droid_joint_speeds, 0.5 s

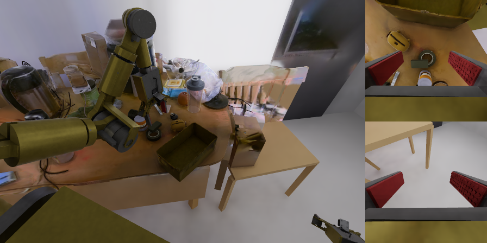R joints -102 91 -104 100 -21 -45 -159, 553 -434 -235, 72 -4 -69, -2 -100 4, 83. L joints -148 -96 106 -87 -29 140 64, 501 332 119, -1 -12 -99, -98 19 -1, 83. Torso joints 54. Base. Head 24 42. Camera 53 23 578, 68 30 -66, 41 -91 0

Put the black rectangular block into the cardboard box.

[0.00, 0.00, 0.00, 0.00, 0.00, 0.00, 0.00, 0.00, 0.06, 0.07, 0.11, 0.28, 0.31, -0.26, 0.30, 0.00, 0.000, 0.000, 0.000, 0.000, 0.00, 0.00]
